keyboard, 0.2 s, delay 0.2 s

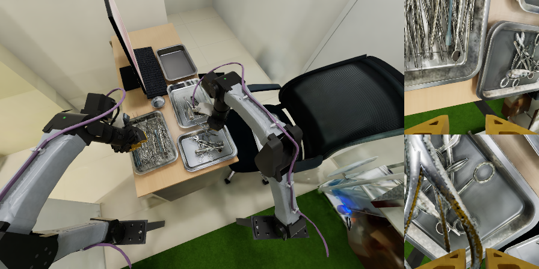R 61 604 344, -7 100 -3, 37 5 93, 9. L -223 548 244, 40 89 22, 77 -46 44, 21. Camera 736, 0 89 45, 100 0 0

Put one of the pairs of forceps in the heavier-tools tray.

R> a7 f2 w20 i5 q2 x5
